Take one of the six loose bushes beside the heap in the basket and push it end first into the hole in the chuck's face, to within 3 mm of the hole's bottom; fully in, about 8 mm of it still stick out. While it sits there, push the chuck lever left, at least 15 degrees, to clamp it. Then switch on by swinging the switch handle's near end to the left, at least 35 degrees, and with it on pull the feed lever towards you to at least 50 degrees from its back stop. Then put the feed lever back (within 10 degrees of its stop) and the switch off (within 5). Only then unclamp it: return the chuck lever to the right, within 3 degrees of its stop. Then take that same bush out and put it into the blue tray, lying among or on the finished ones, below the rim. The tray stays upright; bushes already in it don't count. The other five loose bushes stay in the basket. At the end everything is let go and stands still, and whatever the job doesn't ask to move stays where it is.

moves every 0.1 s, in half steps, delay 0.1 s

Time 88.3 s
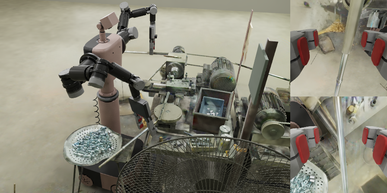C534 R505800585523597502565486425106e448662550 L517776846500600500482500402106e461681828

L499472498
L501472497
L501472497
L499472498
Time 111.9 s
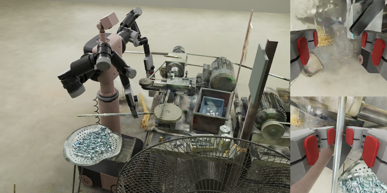C534 R485800626520597512511510401027e447653579 L516837801515598489469495405106e470687830

R502500471495490498500
R502500471496490499500
R504500475497490499500
R506500475497492499500
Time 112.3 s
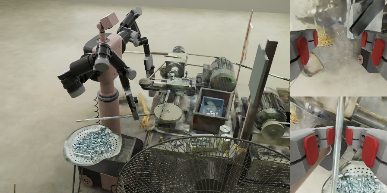C534 R486800620520597510519506402027e447653575 L516837801515598489469495405106e470687830

R505500473496492499500
R506500475497490497500
R508500474497490497500
R505500473496490499500
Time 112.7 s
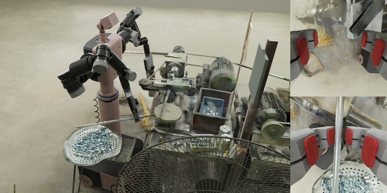C534 R487800614521597509526503404026e447653571 L516837801515598489469495405106e470687830

R508500474496490499500
R510500475497492499500
R510500475497490499500
R511500472495490498500
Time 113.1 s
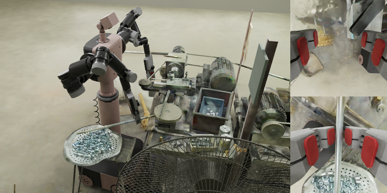C534 R489800609521597508534500406024e447654567 L516837801515598489469495405106e470687830

R511500477495492498500
R511500477497490499500 Le509494497
R513500476497490499500 Le509494497
R512502474496492499500
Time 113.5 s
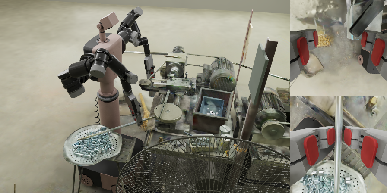C534 R491800603522597507542497409024e447654563 L517837801516598489469495405106e471687830

R513500476496492499500
R513500478497490499500
R515500477497490499500
R517500477496492499500
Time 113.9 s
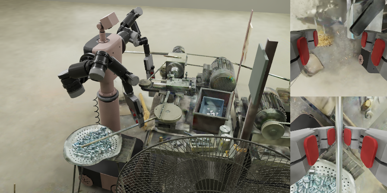C534 R494800598522597505549494413024e447656559 L516837801515598489469495405106e471686830

R516500479496492499500
R516500479496490499500
R516500479497490499500
R516502479497492499500 L501498491
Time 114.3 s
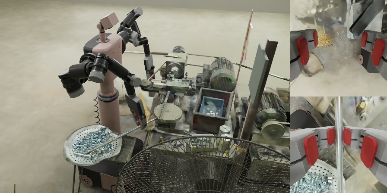C534 R497800593522597504555491417024e447658556 L516837801515598489469495405106e471686830

R518500481496492499500 L500496483496498499500
R518500481496490501500 L499494479493500498500e509486497
R520500480498490501500 L498494482496500499500
R519500482497492499505 L492496484496500501500
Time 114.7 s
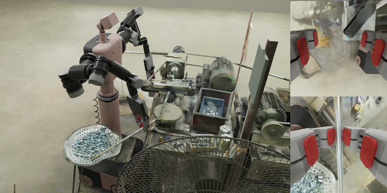C534 R501800589522598503561489422026e448660553 L516836797516598486470492405106e472685829

R511500490 L498494477494500500500
R504500494 L497492475491500499500
R504500494500498500500 L497492475491500499500
R505500496 L496494478494500500500
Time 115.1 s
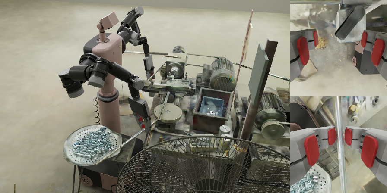C534 R504800586522597502564487424027e448661551 L516834792517597481470487406106e473684829

R503502497 L494494477494500500500
R503502497498498501500 L497494474494500500500
R503500497 L496494476494500500500
R505500496 L492494477492500501500
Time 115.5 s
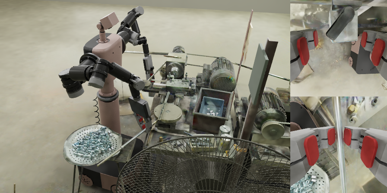C534 R504800585522598502564487425026e448662550 L515833787517596476470482406106e473682829

R505500496500498500500 L485496478493500505500
R503500497 L482496479494500506500
R503500497499498498500 L484496478493502505500
R505500496 L482498479495502504500
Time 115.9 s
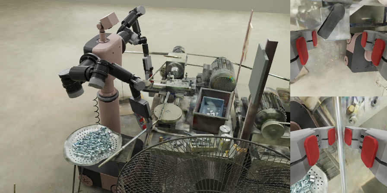C534 R505800585522598502566487426025e448662550 L512832782514595471471476407106e477680827

R503500497 L484496478493500505500
R503500497498498501500 L486496480493500505500e531486486
R500500500500500500540 L484498480495500504500
R495500504502502499540 L489496476492500503500
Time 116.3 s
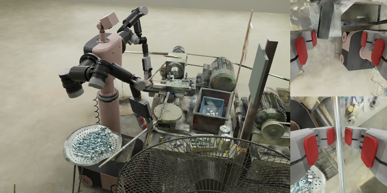C534 R506800585522597502567486427041e448662550 L509831777511593466471470409106e482678825

R491500505501504502540 L493496475492502503500e544492482
R493500505501504502539 L491498480494502502500
R499500503500500500520 L493490498
R500500500 L500480513504500501500
